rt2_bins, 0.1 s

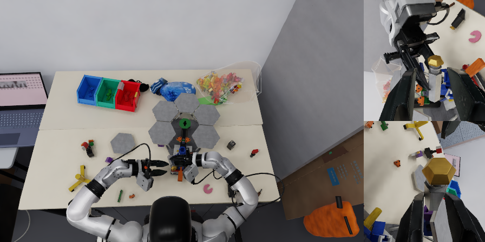R 279 0 206, 10 93 -36, 43 28 86, 20. L 238 28 247, 13 -93 -36, -54 24 -81, 32. Camera -16 -21 1102, 47 -2 -88, -1 -100 1

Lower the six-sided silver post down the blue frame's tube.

0 128 128 128 128 128 127 255 128 128 128 128 128 128 152
